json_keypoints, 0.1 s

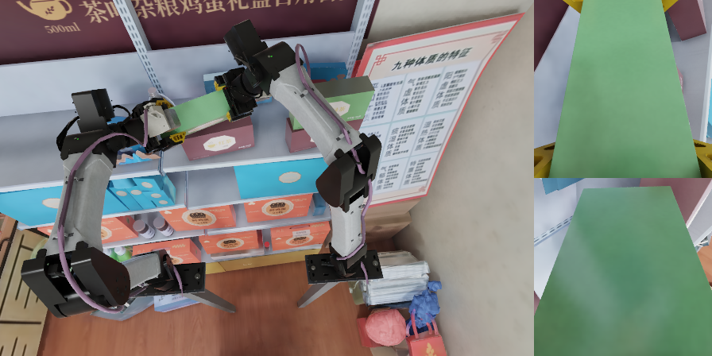R 376 44 547, 33 54 -77, -78 -31 -55, 55. L 330 170 541, 59 -68 -44, -77 -31 -55, 62. Camera -141 -37 1093, 47 -2 -88, -7 -100 -2
{"right": {"points": [336.5, -20.9, 639.6, 405.3, 55.8, 567.6, 347.4, 32.8, 526.5]}, "left": {"points": [259.6, 251.8, 593.5, 298.6, 157.6, 518.1, 361.9, 183.2, 563.3]}}

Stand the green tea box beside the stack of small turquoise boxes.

{"right": {"points": [336.4, -20.8, 639.6, 389.4, 49.5, 556.3, 363.3, 39.1, 537.7]}, "left": {"points": [259.6, 251.8, 593.4, 286.1, 152.5, 509.1, 374.5, 188.3, 572.3]}}
